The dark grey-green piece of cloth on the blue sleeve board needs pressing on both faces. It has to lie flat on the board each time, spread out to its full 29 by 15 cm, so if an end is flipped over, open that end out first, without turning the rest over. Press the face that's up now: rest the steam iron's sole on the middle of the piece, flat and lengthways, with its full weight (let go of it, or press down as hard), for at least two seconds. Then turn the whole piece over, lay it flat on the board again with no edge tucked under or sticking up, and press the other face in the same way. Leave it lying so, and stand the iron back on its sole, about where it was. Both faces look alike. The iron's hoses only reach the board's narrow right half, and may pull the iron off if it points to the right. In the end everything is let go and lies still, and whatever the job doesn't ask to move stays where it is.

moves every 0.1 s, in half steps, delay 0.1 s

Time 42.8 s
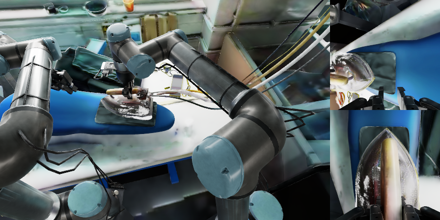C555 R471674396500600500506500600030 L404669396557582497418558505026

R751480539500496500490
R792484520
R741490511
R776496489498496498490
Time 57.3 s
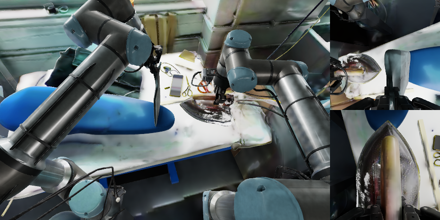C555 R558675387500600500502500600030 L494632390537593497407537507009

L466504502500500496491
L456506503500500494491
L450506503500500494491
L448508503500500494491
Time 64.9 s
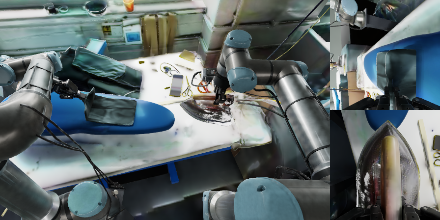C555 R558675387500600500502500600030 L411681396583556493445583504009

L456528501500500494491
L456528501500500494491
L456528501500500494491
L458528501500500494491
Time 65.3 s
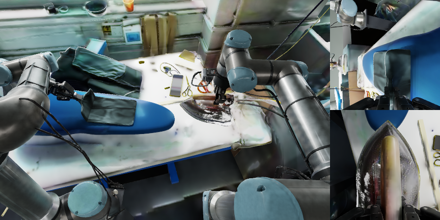C555 R558675387500600500502500600030 L406684397584554493446584504009

L460526500
L464524500500500494491
L466522500
L470522500
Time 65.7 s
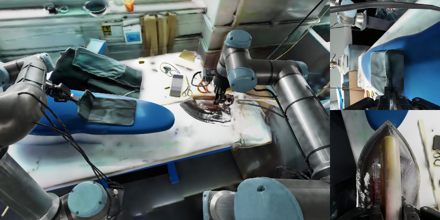C555 R558675387500600500502500600030 L401688397585551493449586504009

L472520500500500496491
L476518499
L478516499
L480516499
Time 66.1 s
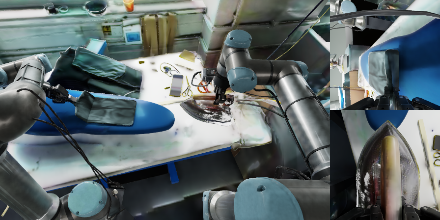C555 R558675387500600500502500600030 L398690397586550493450586504009

L482514499
L484514499
L486514499
L488512499
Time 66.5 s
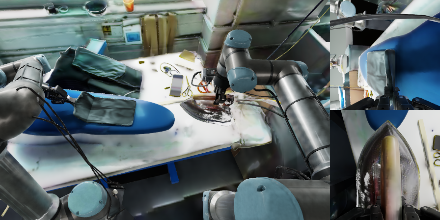C555 R558675387500600500502500600030 L396691397586550493450587504009

L488512499
L490510499
L490510499
L490508499
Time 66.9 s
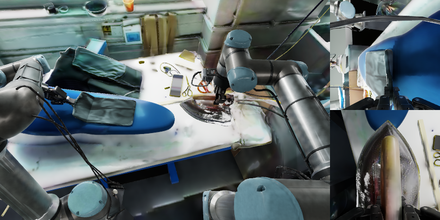C555 R558675387500600500502500600030 L395693397586550493450587504009

L492508498
L492508498
L492508498
L492508498
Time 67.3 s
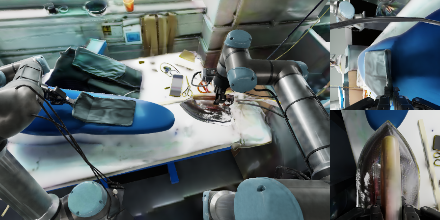C555 R558675387500600500502500600030 L395693398586550493450587504009

L492508498
L492508498
L492508498
L492506498
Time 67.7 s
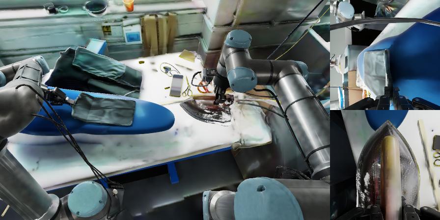C555 R558675387500600500502500600030 L394694398586550493450587504009

L492506498
L494506498
L494504498
L496504498
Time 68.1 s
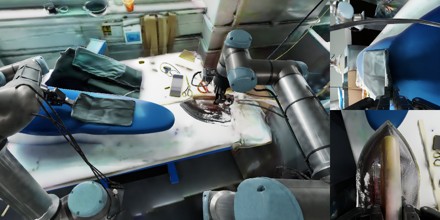C555 R558675387500600500502500600030 L393695398586550493450587504009

L496502498
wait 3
L500500500500500500517
L500500500500500500517
L500500500500500500517
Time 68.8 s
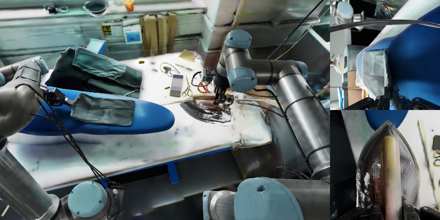C555 R558675387500600500502500600030 L393695397586550493450587504009

L500500500500500500517
L500500500500500500509
hold
hold
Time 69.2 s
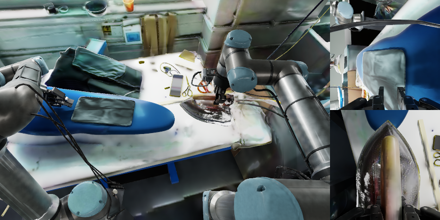C555 R558675387500600500502500600030 L393695397586550493450587504026

hold
hold
hold
hold
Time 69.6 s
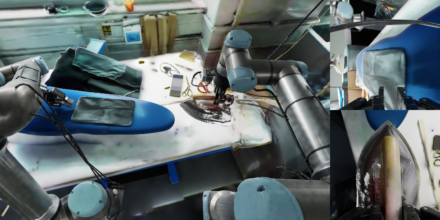C555 R558675387500600500502500600030 L393695397586550493450587504026

hold
L466474504
L432450506500500504500
L426428505501500520500
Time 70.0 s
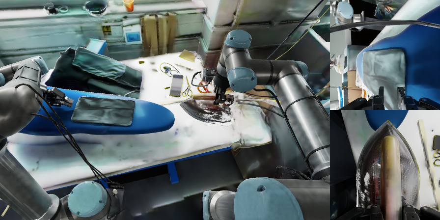C555 R558675387500600500502500600030 L391694398586550493450587504026

L430414504502500536500
L444402503503498548500
L454390503504498558500
L462382502506498562500
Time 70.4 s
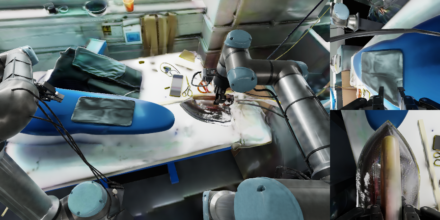C555 R558675387500600500502500600030 L382684398578562493438578504026

L466378502506498566500
L476404501505500550500
L484434501504500536500
L492460502503500520500
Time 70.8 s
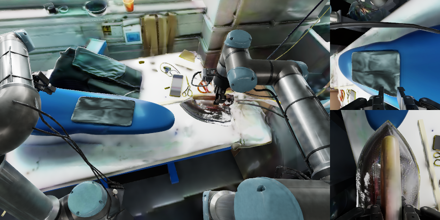C555 R558675387500600500502500600030 L379672398563578495422563505026

L496478502501500510500
L500488502
L500494500
L502496500
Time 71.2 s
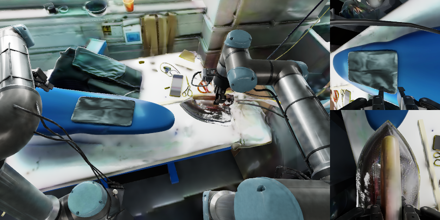C555 R558675387500600500502500600030 L378669399558582495419558506026

hold
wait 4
R492498506
R471490522
R437478546
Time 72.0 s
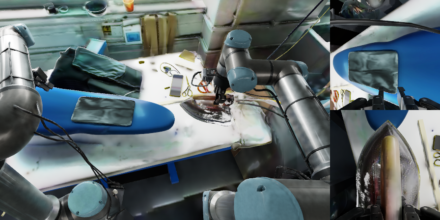C555 R558675388500600500502500600030 L378668399557582495418558506026

R390466573
R338460596
R282458610500502500490
R315468587
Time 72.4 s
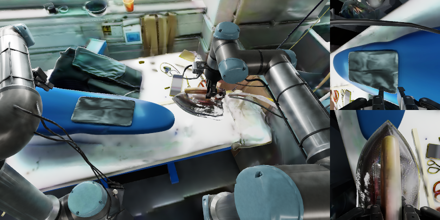C555 R544670397500600500503500600030 L378668399558582495419558506026

R273474582
R232484569500504500490
R277490550
R230500537
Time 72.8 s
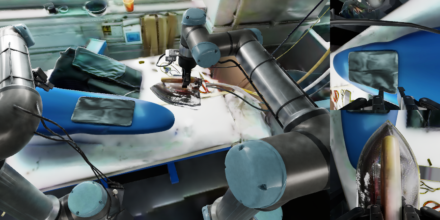C555 R516667407500600500504500600030 L378668399558582495419558506026

R297504518
R252514503500504500490
R214526477
R264524476
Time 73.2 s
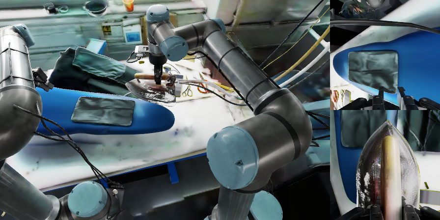C555 R488668409500600500505500600030 L378668399558582495419558506026

R237534452
R237540432500504500490
R294534440
R297538426
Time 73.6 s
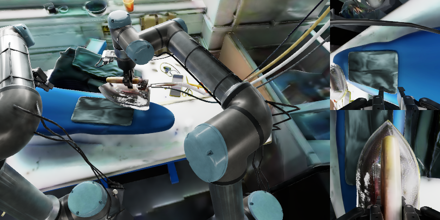C555 R457672404500600500506500600030 L378668399558582495419558506026

R325536427
R358532435
R399524452
R438514470
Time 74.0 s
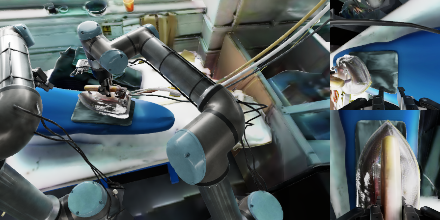C555 R438676396500600500507500600030 L378668399558582495419558506026

R467508484
R483504491
R492502496
R496502498
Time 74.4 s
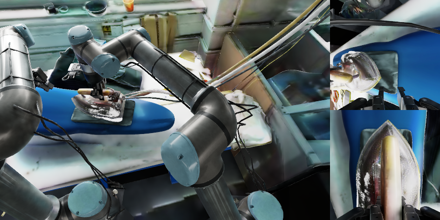C555 R434677394500600500507500600030 L378668399558582495419558506026

hold
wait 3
R500508500
R500518500
R500526500
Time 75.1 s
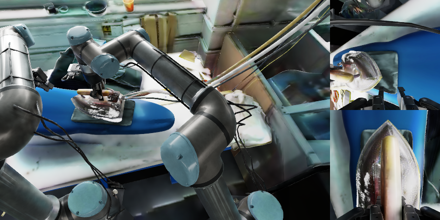C555 R433677394500600500507500600030 L378668399558582495419558506026

R500530500
R500528500
R500526500
R500526500
